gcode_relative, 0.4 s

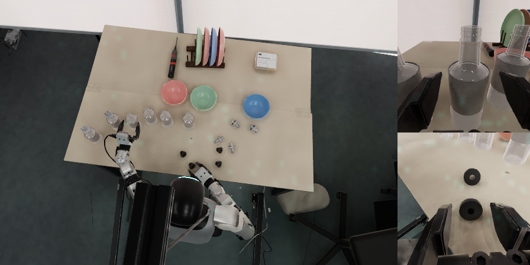R 200 13 32, 59 73 -36, 78 -62 2, 44. L 347 327 103, 100 -3 0, -3 -100 2, 66. Camera -32 -43 1367, 29 4 -96, 15 -99 0

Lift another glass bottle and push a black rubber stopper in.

T1 G91 G1 X1.5 Y2.7 Z-6.4 A-0.1 B0.2 C0.0 S44.1
T2 G91 G1 X13.9 Y-0.1 Z-0.8 A0.0 B0.0 C0.0 S64.9
